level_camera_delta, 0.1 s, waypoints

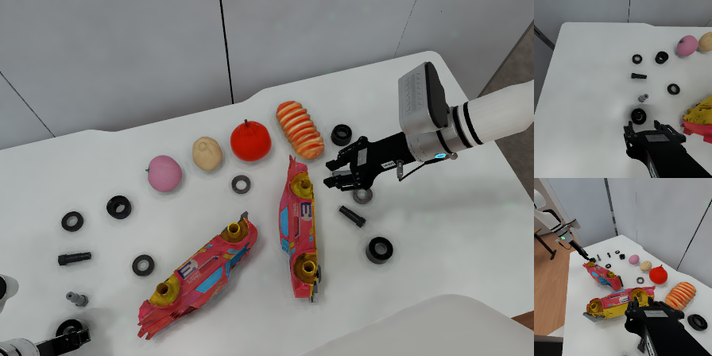R 107 594 309, -73 69 2, 18 16 97, 30. L -317 687 62, -7 97 25, 96 0 29, 58. Camera 748, 0 89 45, 100 0 0

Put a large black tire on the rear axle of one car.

R503491500498503495501 L501500501500500500499
